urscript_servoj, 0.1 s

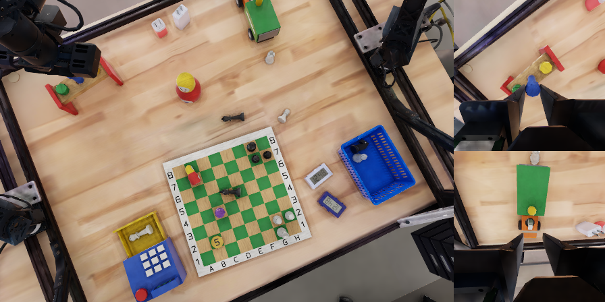R joints -50 110 93 -73 0 -137, 276 -230 120, 0 0 -100, 6 100 0, 31. L joints 44 106 87 -72 -1 -14, 237 220 119, -1 2 -100, -52 -85 -1, 24. Camera -115 16 704, 10 -5 -99, -42 -91 0
servoj([-0.8655, 1.9243, 1.6158, -1.2759, 0.0009, -2.3863]) # right
rq_move(155) # right
servoj([0.7747, 1.8541, 1.5235, -1.2615, -0.0133, -0.2500]) # left
rq_move(179) # left

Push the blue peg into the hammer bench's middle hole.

rq_move(154) # right
servoj([0.7768, 1.8545, 1.5055, -1.2427, -0.0107, -0.2548]) # left
rq_move(225) # left
